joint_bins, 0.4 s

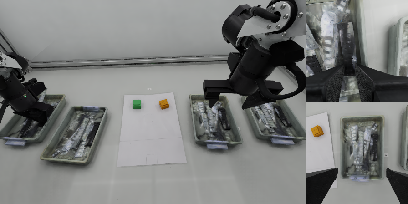R joints 15 90 70 -61 4 22, 302 -225 148, 17 -2 -99, -11 -99 0, 87. L joints 12 117 79 -51 0 25, 361 378 35, 1 1 -100, -21 -98 -1, 21. Camera 35 -21 456, 69 0 -73, -3 -100 -3

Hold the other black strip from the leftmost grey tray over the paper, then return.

128 128 128 128 128 128 254 128 130 130 126 127 129 104
